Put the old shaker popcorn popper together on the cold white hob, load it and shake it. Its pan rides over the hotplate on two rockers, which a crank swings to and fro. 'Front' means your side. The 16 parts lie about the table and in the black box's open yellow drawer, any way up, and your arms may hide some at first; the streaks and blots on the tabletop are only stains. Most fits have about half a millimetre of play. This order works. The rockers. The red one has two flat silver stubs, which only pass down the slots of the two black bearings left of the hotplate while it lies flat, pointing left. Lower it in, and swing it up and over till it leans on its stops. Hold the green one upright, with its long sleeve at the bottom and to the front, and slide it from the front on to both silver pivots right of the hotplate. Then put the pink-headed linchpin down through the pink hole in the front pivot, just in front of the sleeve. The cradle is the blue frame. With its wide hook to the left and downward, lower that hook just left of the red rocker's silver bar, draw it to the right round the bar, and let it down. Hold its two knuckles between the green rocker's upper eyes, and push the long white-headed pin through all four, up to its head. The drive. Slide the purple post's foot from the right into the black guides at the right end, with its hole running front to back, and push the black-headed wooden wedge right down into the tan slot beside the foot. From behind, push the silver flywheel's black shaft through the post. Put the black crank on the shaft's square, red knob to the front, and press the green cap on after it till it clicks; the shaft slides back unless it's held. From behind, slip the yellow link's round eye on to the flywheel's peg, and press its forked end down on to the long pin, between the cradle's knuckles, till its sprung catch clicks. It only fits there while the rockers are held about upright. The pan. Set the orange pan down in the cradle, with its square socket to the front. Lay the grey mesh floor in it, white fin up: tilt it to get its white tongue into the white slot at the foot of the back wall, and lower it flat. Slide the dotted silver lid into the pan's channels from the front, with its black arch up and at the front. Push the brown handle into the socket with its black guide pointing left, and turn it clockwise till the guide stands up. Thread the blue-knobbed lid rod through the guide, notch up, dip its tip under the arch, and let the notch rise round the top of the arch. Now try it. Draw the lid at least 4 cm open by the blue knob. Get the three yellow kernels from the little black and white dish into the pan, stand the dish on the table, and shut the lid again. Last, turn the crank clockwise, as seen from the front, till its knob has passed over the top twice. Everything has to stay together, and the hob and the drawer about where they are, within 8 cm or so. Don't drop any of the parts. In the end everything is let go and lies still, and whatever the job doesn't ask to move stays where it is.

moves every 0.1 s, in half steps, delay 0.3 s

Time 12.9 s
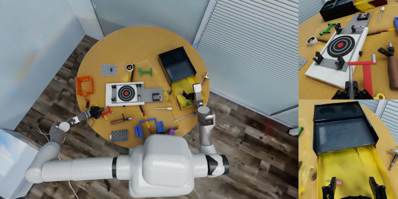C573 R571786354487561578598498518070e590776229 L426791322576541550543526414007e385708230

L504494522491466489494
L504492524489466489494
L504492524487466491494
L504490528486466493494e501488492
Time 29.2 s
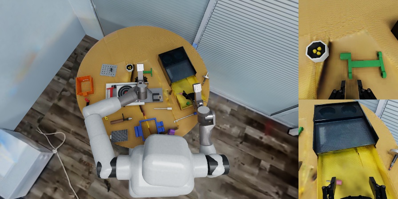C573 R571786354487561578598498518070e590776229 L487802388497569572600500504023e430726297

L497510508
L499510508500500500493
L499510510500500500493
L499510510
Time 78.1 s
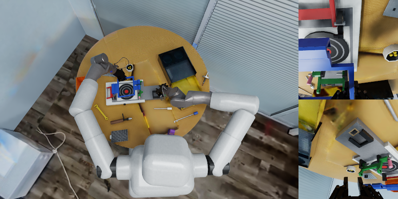C573 R516771352467579551432518429020e609689297 L463782374544590504491500600010e425699297

L508504503500500504491
L506508500500500506491
L500510500
L500512498500500504491
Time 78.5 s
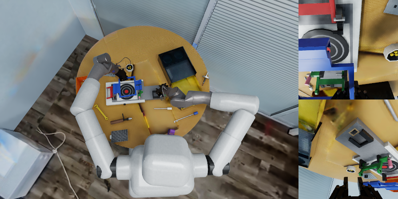C573 R516771352467579551432518429020e609689297 L465782374541591504490500600010e427699298

L500514500
L500516498500500506491
L498510500
hold
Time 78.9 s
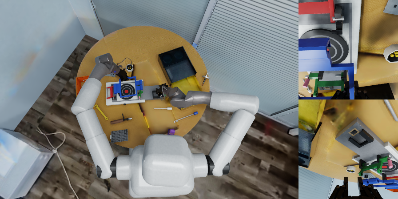C573 R516771352467579551432518429020e609689297 L465784375539592504490500599010e428699299

hold
hold
hold
hold
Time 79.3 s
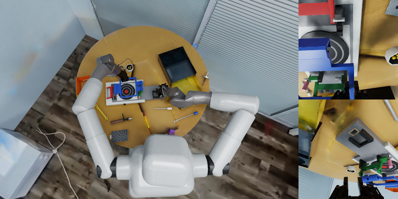C573 R516771352467579551432518429020e609689297 L466786374537593504490500599010e429699299

hold
hold
L500504500498502506491
L498510500497502512491
L498514500499500514491
L496516500499500516491
L500508498497500510491
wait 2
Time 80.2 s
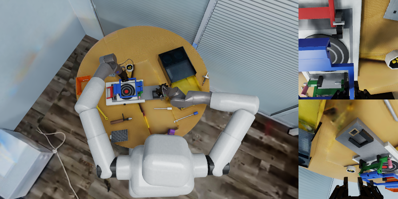C573 R516771352467579551432518429020e609689297 L465788374529596503490500600010e432699300

hold
hold
R517518483496486498500
R533536464492472495500
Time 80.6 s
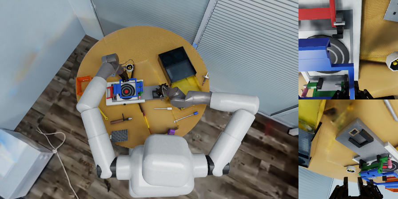C573 R516771352467579551432518429020e610689297 L465788374526596502491501600010e434699301

R532530476492482495500
R532528476492482497507
R536536466492472497507
R534530476492484495505
R530528476492484497505
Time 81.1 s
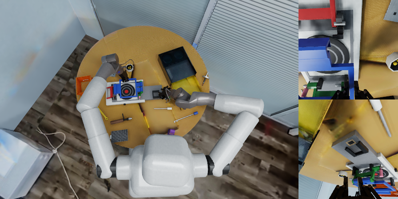C573 R520776347461582542444515418021e614690294 L465788374526596502490501600010e434699301

R534536466492472497505
R533528480494484498500
R531528480494484498505
R536534468492472495500
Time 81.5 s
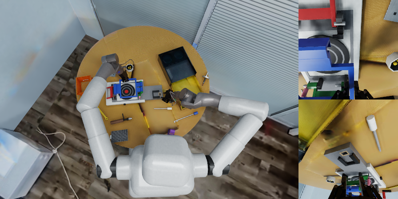C573 R525781342456584532457512411027e619690291 L465788374526596502490501600010e434699301

R534528478492482495500e519520489
R527524486494486498500e519526489
R524528478494482500500
R528530476492482497500
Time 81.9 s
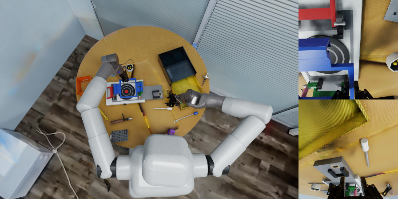C573 R532788335454586520474508404034e622690288 L465788374526596502490501600010e434699301

R519518487496490498500
R515514493498492498500e510520495
R515514489496490498500e513524493
R515514489496492500500
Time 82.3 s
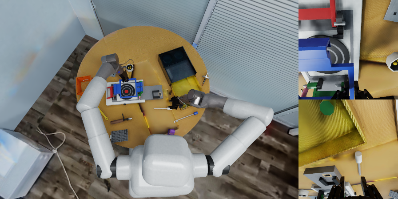C573 R536793331453588510487504401034e624693287 L465788374526596502490501600010e434699301

R511512493498494500500
R511512493498494500500
R511510493496494500500
R511510493496494498500
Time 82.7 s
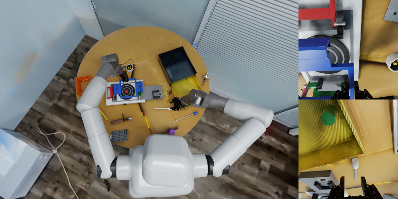C573 R539795328454588505494502400034e626696286 L465788374526596502490501600010e434699301

R510510495498494498500e506516496
R506508496e506518494
R502504500
hold
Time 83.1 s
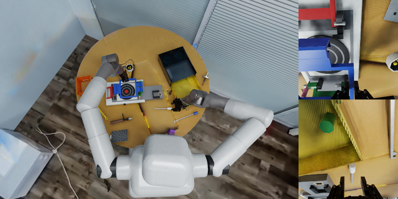C573 R541797327454589501499501400034e626697286 L465788374526596502490501600010e434699301

hold
hold
R496516502
R490528501498498500500
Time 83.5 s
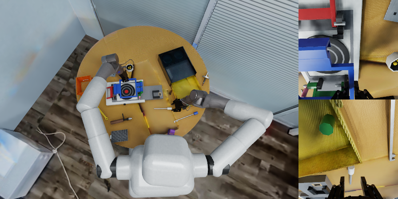C573 R542798326454589500500500400034e627699285 L465788374526596502490501600010e434699301

R488524499
R490520499500498502495
R490520501500500502495
R490520501
R492512501
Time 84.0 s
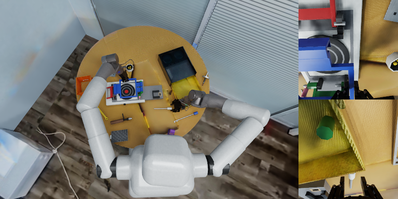C573 R540802327454589499501499400033e625700287 L465788374526596502490501600010e434699301

R492510499
R492510501
R492510499
R492510499500498500492
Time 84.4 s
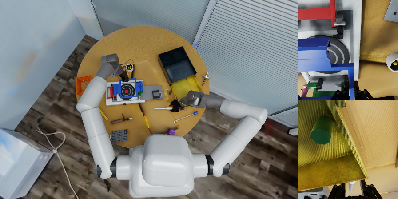C573 R539805327454589499501499400030e623702289 L465788374526596502490501600010e434699301

R492510499500498500492
R494506502500500500473
R498502502502500500477
R498500502502500500485
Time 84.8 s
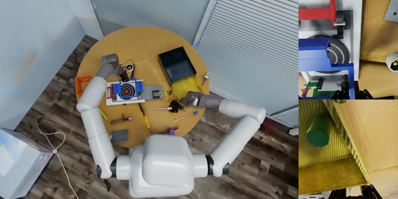C573 R538807326454589499501499400027e623703290 L465788374526596502490501600010e434699301

R498500500500500500486
R498500498500500500486
hold
hold
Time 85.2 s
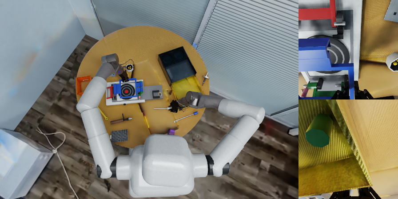C573 R538807327454589499501500400016e622703290 L465788374526596502490501600010e434699301

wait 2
R498478500500502500490
R494456500498504502490
R484436501498512504490
R478428500498518504490
R468426498497524508490
R464426497497530508490
R462436495495532508490
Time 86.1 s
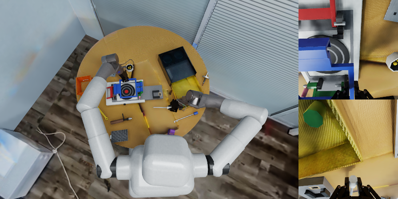C573 R536799326453588500495497400016e624701288 L465788374526596502490501600010e434699301

R458444495495532510490
R458454493495532510490
R459460489493532508490
R461466489493532508490
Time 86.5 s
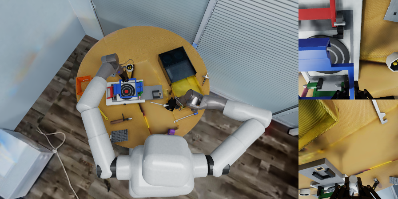C573 R529786326450586508473493404016e627700286 L465788374526596502490501600010e434699301

R459470491493532508490
R457476489493532510490
R457478489495530510490e485516517
R459486489493530508490
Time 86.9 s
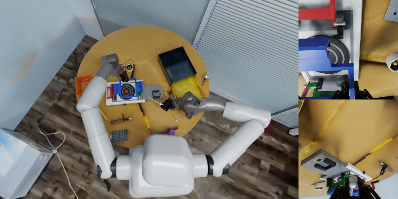C573 R521778325448584517450487415016e626702286 L465788374526596502490501600010e434699301

R457490489493532508490
R457496489493532508490
R457500485493532508490
R457506487493532508490
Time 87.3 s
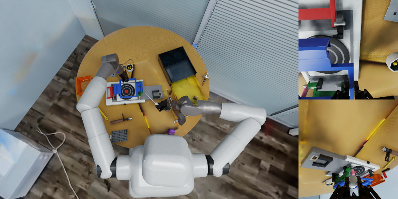C573 R513774324449582527431480430016e623704289 L465788374526596502490501600010e434699301

R455510485493530508490
R457518485491530507490
R457522485491532509490e448544528
R459530487493532508490e446546526
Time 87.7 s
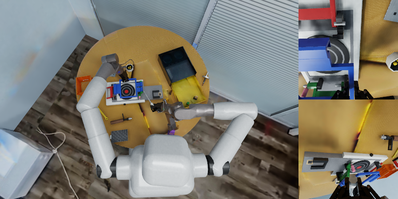C573 R507774323452580535419474448016e617706294 L465788374526596502490501600010e434699301

R461534487493526508490
R471528490494518506490
R480524495496514504490
R484522497498512502490
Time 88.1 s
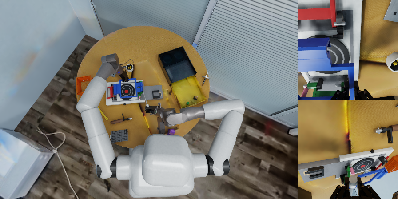C573 R498779321457579543410466472016e606714301 L465788374526596502490501600010e434699301

R486522495498510502490e471496512
R490518495498508502490e475488510
R492512501500506500490
R492512501498508500490
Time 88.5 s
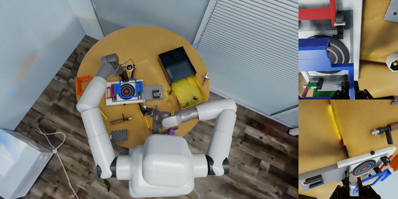C573 R494783320459579545409464482016e600718303 L465788374526596502490501600010e434699301

R490514499498508502490
R490514497498506502490
R494508500e486490505
R498504500e492484505
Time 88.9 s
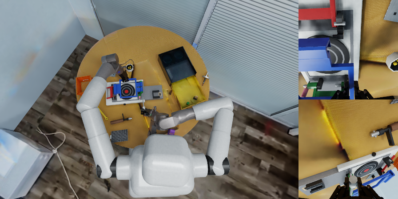C573 R492786319461580546408462488016e596717304 L465788374526596502490501600010e434699301

R500498504
hold
hold
hold
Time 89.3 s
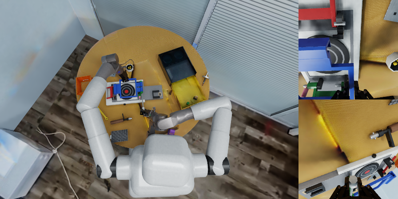C573 R491787319462580546408462490016e594717305 L465788374526596502490501600010e434699301

R498500506
R495500510
R497498514
R497498514e494482504
R497498516e494480506
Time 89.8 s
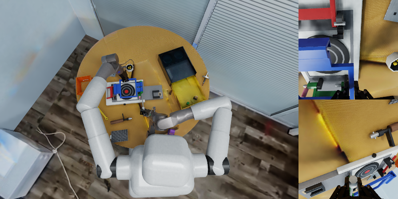C573 R491787320462580547408462490016e594716305 L465788374526596502490501600010e434699301

R499498518
R499498512
R499500512
R499500516
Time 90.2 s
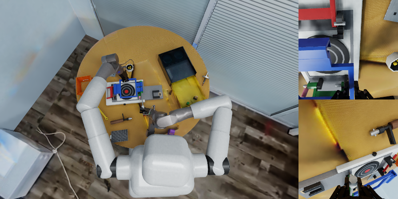C573 R491787322462580546408462490016e593714306 L465788374526596502490501600010e434699301

R499500514
R499500508
Re496490502
Re496490502
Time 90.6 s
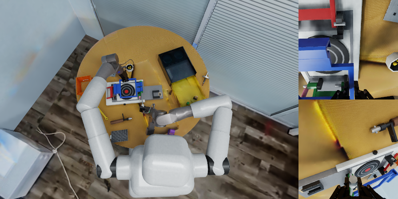C573 R491787324462580546408462490016e593714306 L465788374526596502490501600010e434699301

hold
hold
hold
R497500514
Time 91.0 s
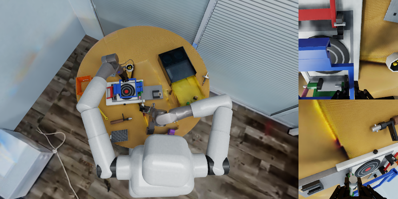C573 R491787325462580547408462490016e593713306 L465788374526596502490501600010e434699301

R496500528
R496498534
R498498534498500500490
R496498534
R495498536
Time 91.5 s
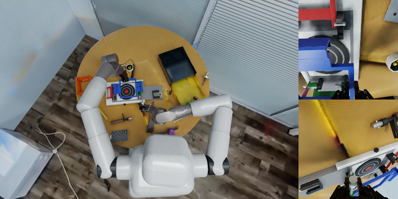C573 R490787327462580546408462490016e593713306 L465788374526596502490501600010e434699301

R495498536
R495498536
R497496540
R499494546 L502502496
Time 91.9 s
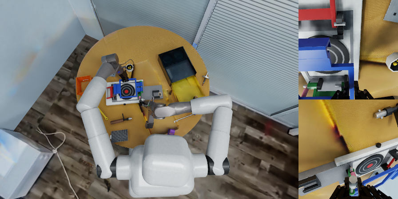C573 R489788334462581545408462490016e593712306 L465788374526596502490501600010e433699301

R499492546504506502490 L504504494
R501492548506506502490 L505504492
R501490544506504502490 L505506490
R503490542506504502490 L507506490
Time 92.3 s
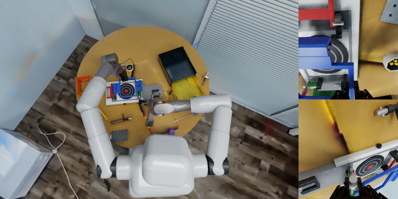C573 R489788337462582543408463489016e592712306 L464788375526596503490499599010e433699301

R502492528 L507506490
R500492524 L505504492
R500492524 L502504494
R500492524 L505504492
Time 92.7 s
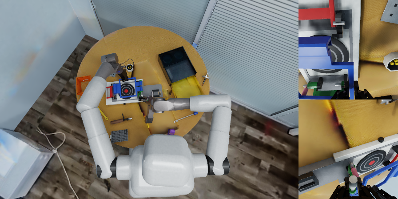C573 R488788342462581544408462490016e591712306 L464788375526596503490500599010e433699301

R500492522 L505504490
R502492522 L505504490
R502492522 L505504492
R502492522 L507504492
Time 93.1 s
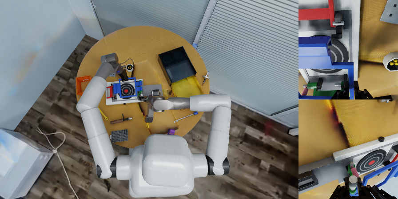C573 R488788342461581544408462489016e591712306 L464788375526596503490499599010e433699301

R502492522 L507504490
R502494522 L507504490
R502492522 L507504490
R502492522 L507504492
R502492522 L507504492
R502494522 L507504490
R502494522 L507504490
R502492522 L507504490
R503494512 L507504492
R504494502 L507504490
R504494494 L507506490
R505494486 L505504492
R503496480500500500490 L502504494
R504498476
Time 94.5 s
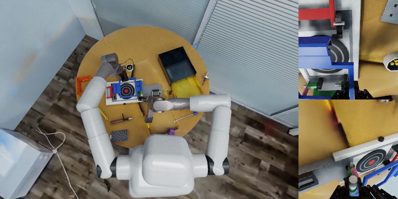C573 R488788342462581545408462490016e591712306 L464788375526596503490500599010e433699301

R502500474
R502500472
R502500472
R502500472
